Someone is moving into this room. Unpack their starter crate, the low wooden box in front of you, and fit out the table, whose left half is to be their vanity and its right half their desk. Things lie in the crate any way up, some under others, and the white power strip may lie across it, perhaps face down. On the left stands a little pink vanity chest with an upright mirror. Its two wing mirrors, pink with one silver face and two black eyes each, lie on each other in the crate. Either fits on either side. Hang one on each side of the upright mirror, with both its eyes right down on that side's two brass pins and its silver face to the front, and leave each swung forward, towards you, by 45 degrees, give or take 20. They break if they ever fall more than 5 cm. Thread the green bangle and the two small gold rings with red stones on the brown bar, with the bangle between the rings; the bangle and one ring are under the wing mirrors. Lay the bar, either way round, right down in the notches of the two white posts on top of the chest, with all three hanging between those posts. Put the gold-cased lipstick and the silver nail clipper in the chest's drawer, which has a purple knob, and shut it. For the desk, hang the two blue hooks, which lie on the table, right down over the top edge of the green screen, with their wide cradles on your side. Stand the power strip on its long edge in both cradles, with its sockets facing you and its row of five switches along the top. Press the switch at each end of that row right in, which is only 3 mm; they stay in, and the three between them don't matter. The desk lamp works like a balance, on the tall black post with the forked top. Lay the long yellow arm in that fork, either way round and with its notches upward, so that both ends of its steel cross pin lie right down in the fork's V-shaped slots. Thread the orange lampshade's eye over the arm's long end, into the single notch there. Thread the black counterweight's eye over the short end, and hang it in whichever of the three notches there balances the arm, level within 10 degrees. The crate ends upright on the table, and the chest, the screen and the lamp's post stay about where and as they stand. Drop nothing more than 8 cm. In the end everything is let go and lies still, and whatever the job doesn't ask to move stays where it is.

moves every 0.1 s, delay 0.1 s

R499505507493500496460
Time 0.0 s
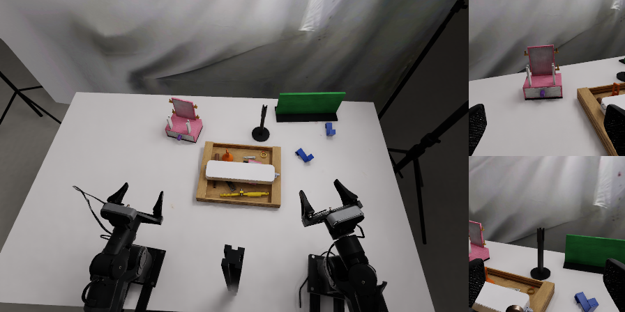C559 R561667325471499596596500529100 L438678329519513597597511479100

R498510515486500492460
R497513521481500489460
R498514524480499487478
R499515527479499487491
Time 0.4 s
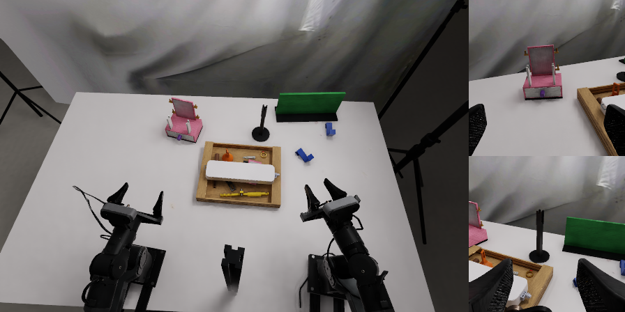C559 R560671330471516594595498530049 L438678329519513597597511479100

R500517529479498487500
R502518531479497487500
R504520532480497487500
R506522533480496487500
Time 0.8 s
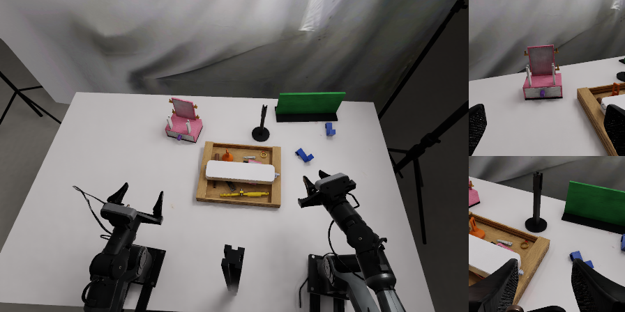C559 R561676339473543586594494532045 L438678329519513597597511479100

R508524535480496487500
R507517524486497492500
R509518524486497493500
R511522527484496493500
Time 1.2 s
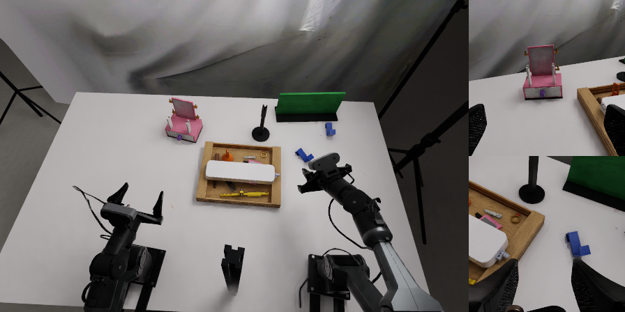C559 R563683349476563574592491538045 L438678329519513597597511479100

R510516524488496493500
R512521525487495492500
R513524526486495492500
R513522526487495493500
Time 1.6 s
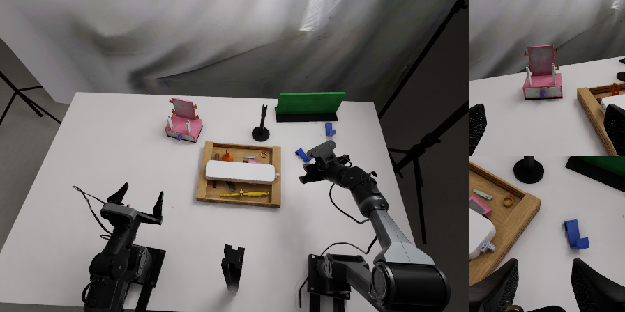C559 R566690357477576561590492543045 L438678329519513597597511479100

R514524526486495493500
R516526526485495493500
R515526525486495494500
R516528525486495494500
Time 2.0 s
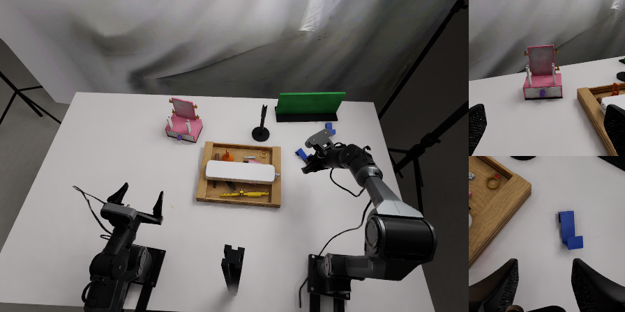C559 R571698366479586547586493550045 L438678329519513597597511479100

R516528523486495494500
R515526521487496494500
R512520515490497495500
R509517511491497496500
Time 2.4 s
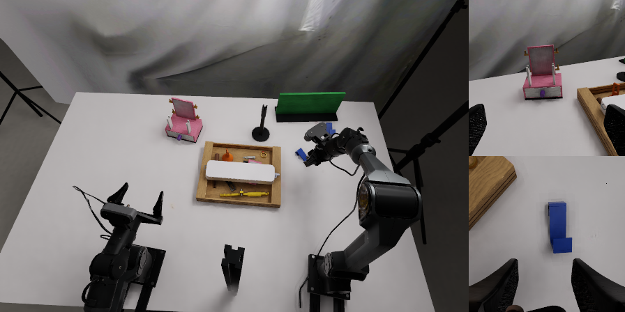C559 R575707373482593533583496556045 L438678329519513597597511479100

R507516509492497497500
R506515508493497497500
R505513506494498497500
R505511505494498498500
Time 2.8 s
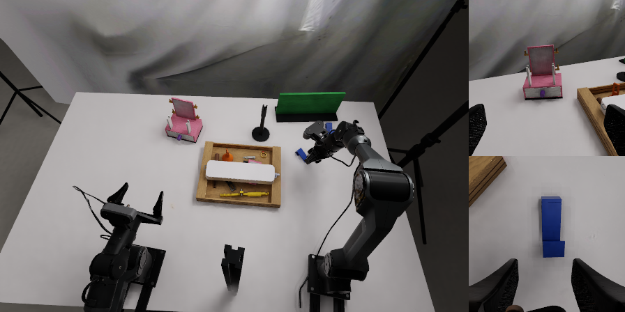C559 R577712377484596525581499559045 L438678329519513597597511479100

R503510504495498498500
R502509504495498498500
R502509503496499498500
R503508504496499498500
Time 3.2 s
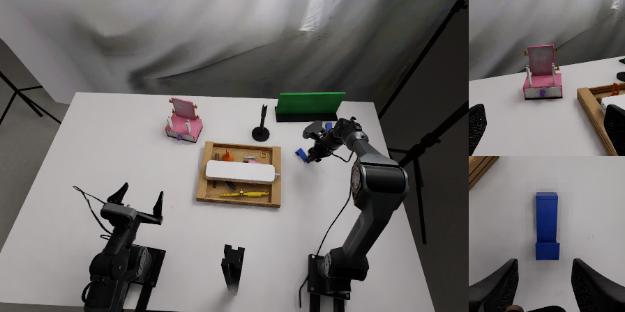C559 R578715378485597520580500560045 L438678329519513597597511479100

R502506502497499499500
R501503501
R500502499
hold
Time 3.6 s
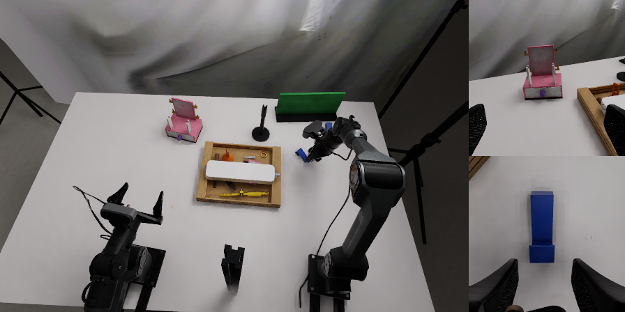C559 R579717379486597518579501561045 L438678329519513597597511479100

hold
R498511501
R497518502499499499500
R496522503
R496520503
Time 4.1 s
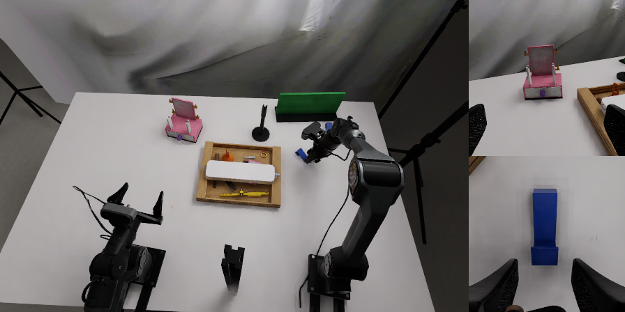C559 R578720379486598516579502561045 L438678329519513597597511479100

R497516502
R497513502
R498511502
R498511502
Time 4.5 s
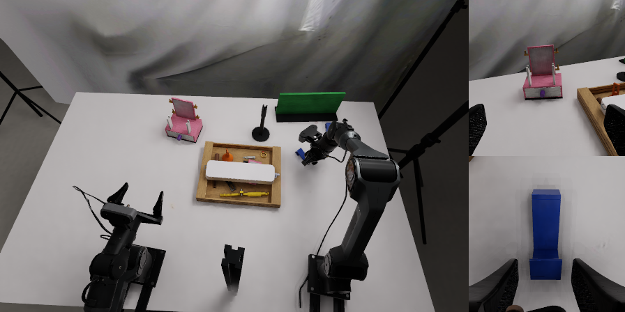C559 R578725380486598515579501561045 L438678329519513597597511479100

R498511502
R497511501
R497510501
R498507501
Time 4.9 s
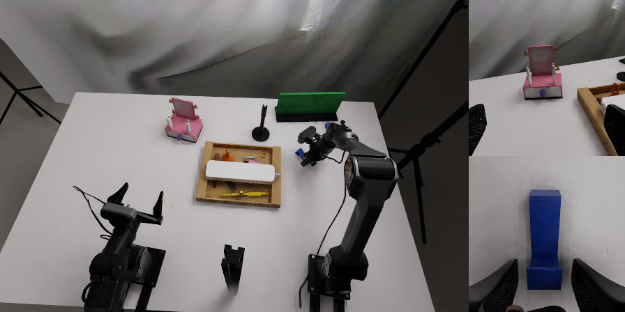C559 R577727380487598515579501561045 L438678329519513597597511479100

R498505500
R499503500
R499503500
R498502500
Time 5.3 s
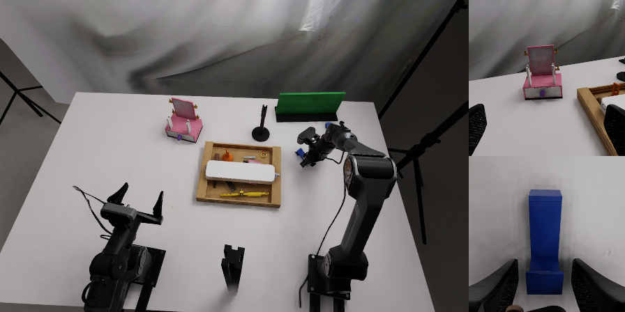C559 R577728380487598515579501561045 L438678329519513597597511479100

R498502500
R498502500
hold
hold
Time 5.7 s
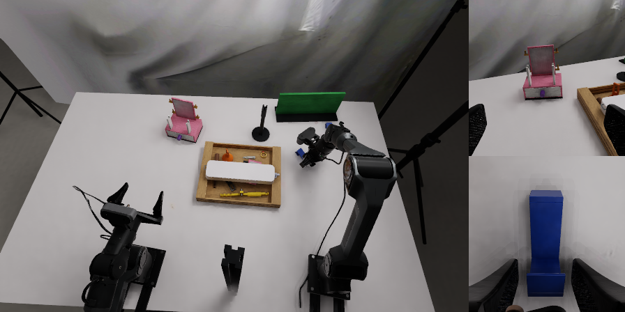C559 R577729380487598516579501561044 L438678329519513597597511479100

hold
hold
R500500500500499500460
R500500500500499500460
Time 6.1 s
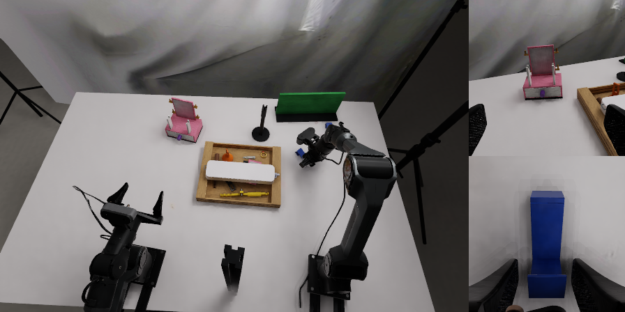C559 R577729380487598516579501562037 L438678329519513597597511479100

R501500500500500500471
R501500500500500500478
R501500500500500500478
R501500500500500500478
R500477499
R500454499
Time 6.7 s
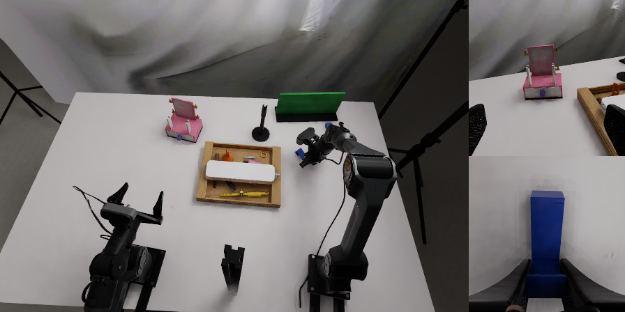C559 R577729380486598516578501562023 L438678329519513597597511479100

R501449507506505499490
R503455515513509498490
R505469525518513497490
R506479530520514498490
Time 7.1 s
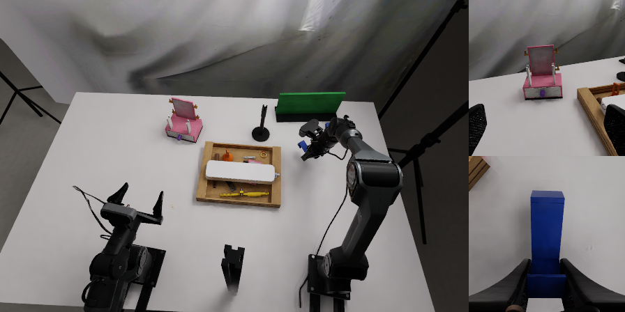C559 R577717383488597523582497557023 L438678329519513597597511479100

R507483534522514499490
R509483537523514499490
R510483540523514500490
R511482541524513501490
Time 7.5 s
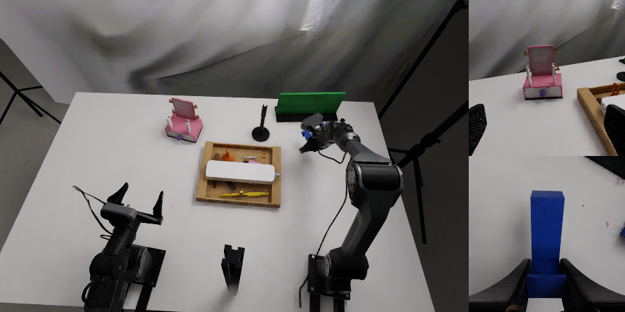C559 R579714393496590544590484541023 L438678329519513597597511479100

R513484541524512502490
R515488540523511503490
R517489539523510505490
R519487539524509506490
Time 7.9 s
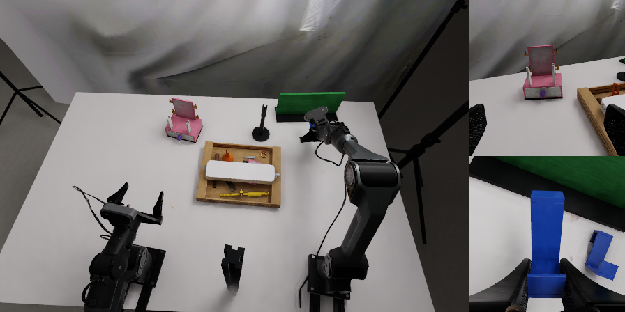C559 R583711405502576565594477524023 L438678329519513597597511479100

R524486538524508508490
R526484537524507509490
R526483536524505511490
R525481535524503510490
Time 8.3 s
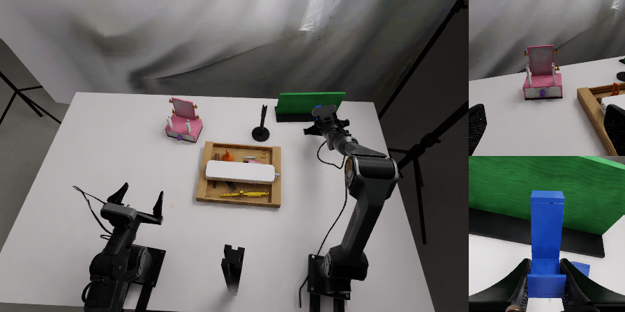C559 R590710416504559581598480509023 L438678329519513597597511479100

R518482527518502508490
R516482523516500507490
R514484521515500507490
R515485520515500507490
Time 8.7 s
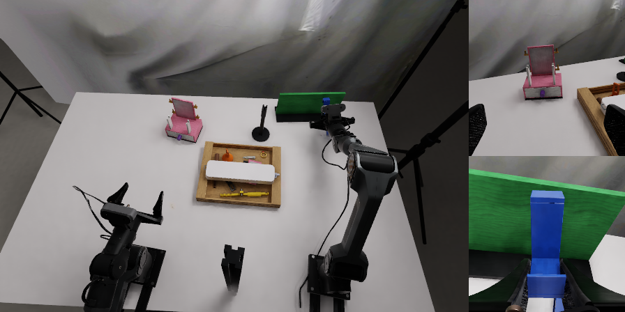C559 R597708424503543590599488503023 L438678329519513597597511479100

R513486516512500505490
R510487514511499504490
R508487513511499504490
R507488512510498504490
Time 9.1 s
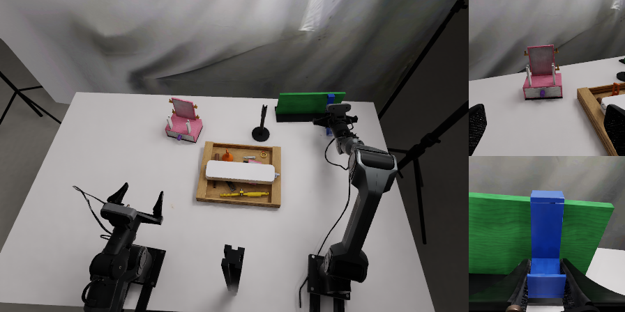C559 R600707429501533594600494501023 L438678329519513597597511479100

R507489511510498504490
R508489510509499504490
R508489510509499504490
R506489508508499503490
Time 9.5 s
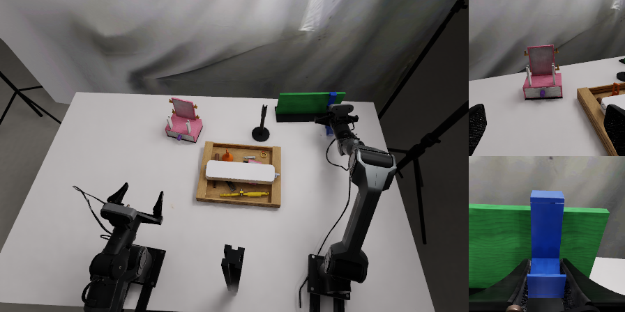C559 R602707431499526597600498502023 L438678329519513597597511479100

R504489506506499501490
R503489504504499500490
R503489503503499500490
R503489503503499500490
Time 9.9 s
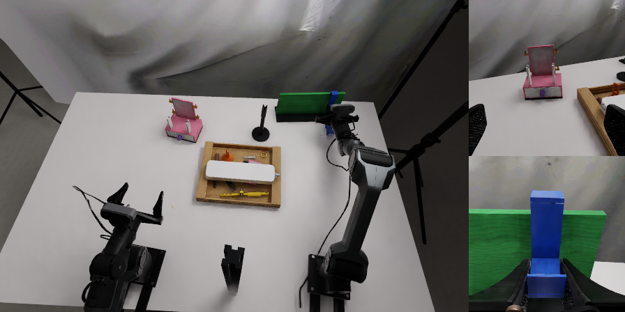C559 R603707433498522597600500502023 L438678329519513597597511479100

R503490503503500500490
R502491502
R501494501
R500496500
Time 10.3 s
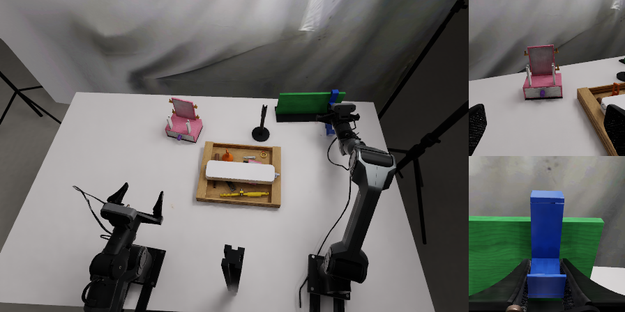C559 R603706433498521598600500502023 L438678329519513597597511479100

R501497500
R501497500
R500498500
hold
R500498500
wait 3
R499500508501500499490
R498501515502500499490
R498504517
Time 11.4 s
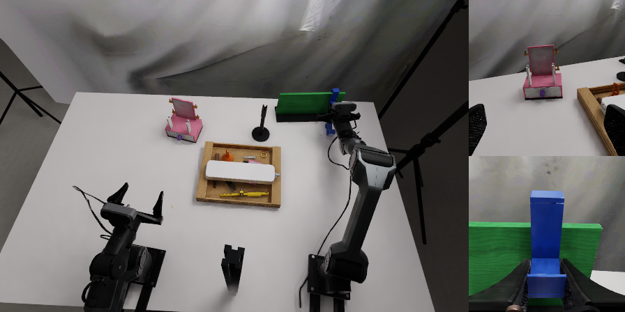C559 R604703435498518598600500502023 L438678329519513597597511479100

R497511511
R496516508
R496517507
R496519505
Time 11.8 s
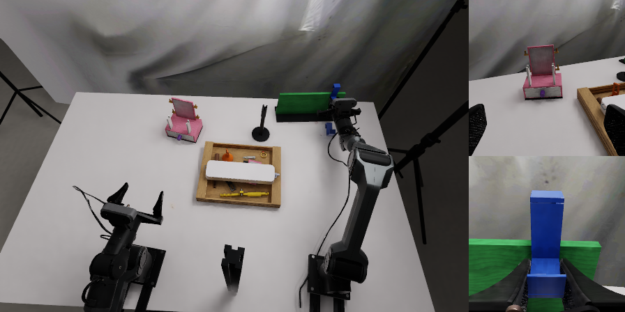C559 R605702439498516599600498502023 L438678329519513597597511479100

R496520503
R496521502
R496523501
R496524501
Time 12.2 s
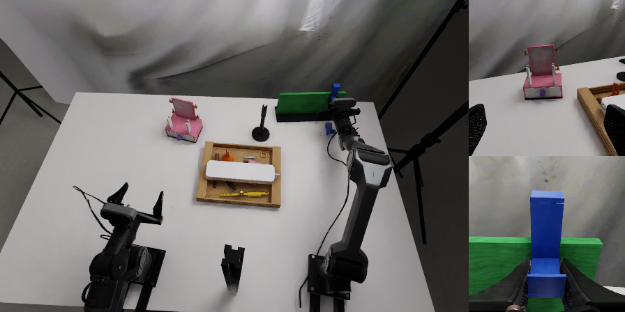C559 R605704440499515599600499502023 L438678329519513597597511479100

R495523501
R495519500
R495515500
R495510500
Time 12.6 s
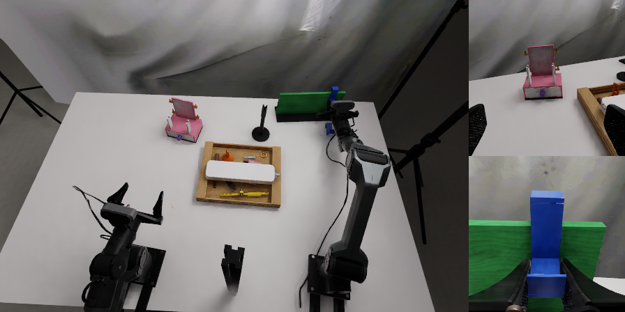C559 R605707439499517599600499501023 L438678329519513597597511479100

R495509500
R495510500
R496509500
R498506500
R499504500
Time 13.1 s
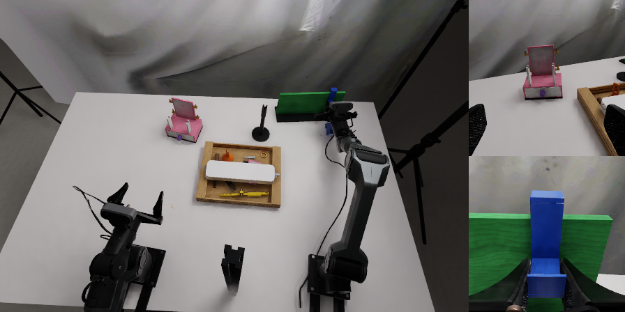C559 R604709440498518598600499502023 L438678329519513597597511479100

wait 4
R500502500
R500505500
R500507500
R500510500
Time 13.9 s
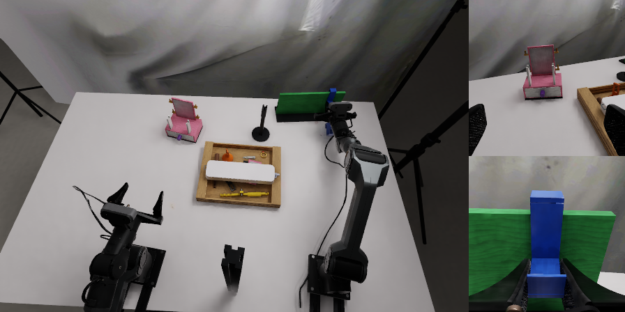C559 R604710440498518598600499502023 L438678329519513597597511479100

R500509500
R500508500
R500504500
hold
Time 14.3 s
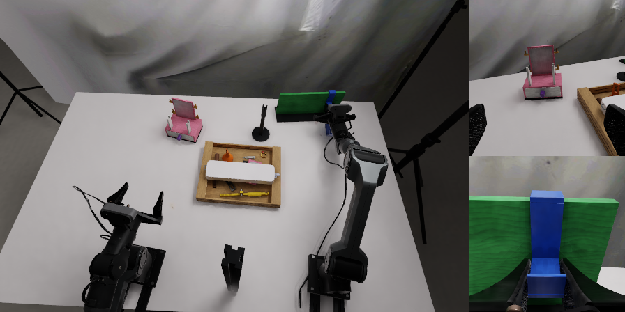C559 R604712439498519598600499502023 L438678329519513597597511479100

R500500500501500500514
R500500500501500500512
R500500500501500500509
hold
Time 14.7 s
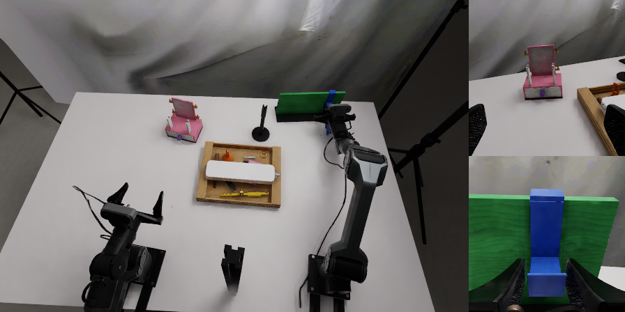C559 R604713439499519598600499502034 L438678329519513597597511479100

R500498500
hold
R501498496
R501498492
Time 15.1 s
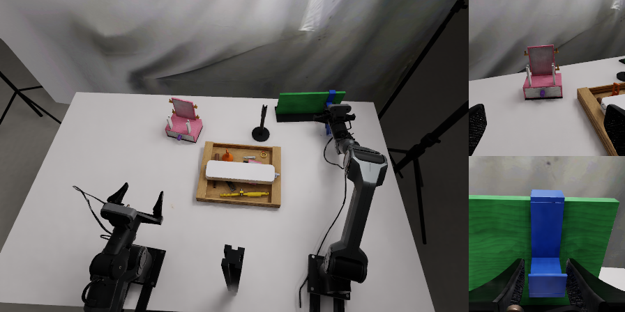C559 R604713439498518598600499502034 L438678329519513597597511479100

R502498478
R503494466
R505490466
R508489475
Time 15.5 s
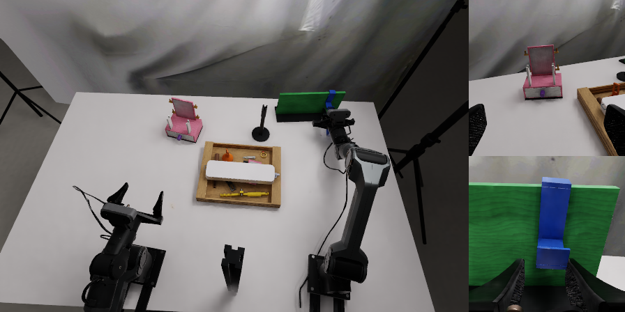C559 R602713432497519598600500503034 L438678329519513597597511479100

R508490483
R506492487
R505493487
R504495487493503498500
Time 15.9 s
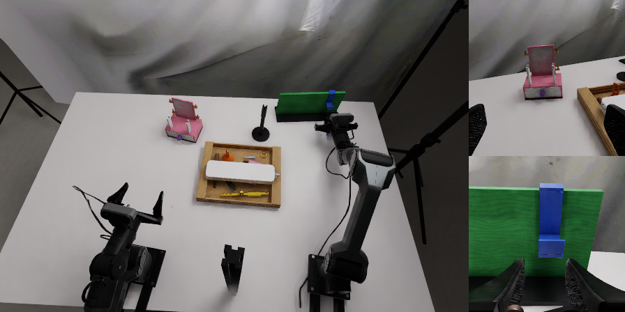C559 R603711427497518598600500503034 L438678329519513597597511479100

R503496487486506497500
R503499488480508496500
R500502489477508497500
R498506489476507497510
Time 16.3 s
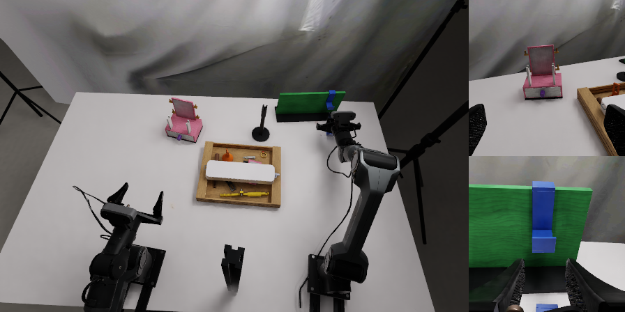C559 R604710424504531595600497497034 L438678329519513597597511479100

R499507489476507498510
R500504490476506498505
R500502490477505498500
R501501489477504499500
